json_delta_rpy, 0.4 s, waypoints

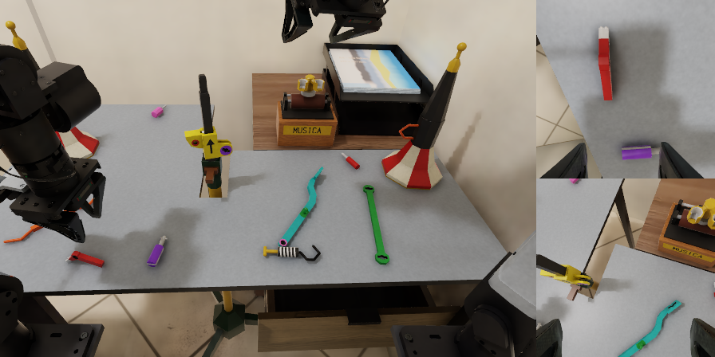R 322 -85 317, 54 35 -77, 39 -91 -13, 78. L 158 252 84, 4 -5 -100, 99 -16 4, 44. Camera -166 -14 465, 75 -2 -66, -1 -100 3

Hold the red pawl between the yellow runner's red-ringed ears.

{"right": {"position": {"x": 0.5, "y": -0.7, "z": 0.6}, "rotation": {"roll": 0.2, "pitch": -0.2, "yaw": 0.1}, "grip": 0.81}, "left": {"position": {"x": -9.8, "y": 5.1, "z": -17.3}, "rotation": {"roll": 1.8, "pitch": 2.3, "yaw": 0.3}, "grip": 0.44}}
